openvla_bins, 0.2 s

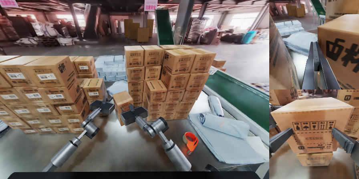R -62 134 702, -44 -22 87, 89 -24 39, 76. L -199 76 792, 27 -37 89, 96 18 -22, 0. Base. Head 0 36. Camera 754, 0 -81 -58

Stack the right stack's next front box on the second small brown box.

128 131 130 129 128 128 212 129 131 130 128 128 128 0 128 128 128 128 128
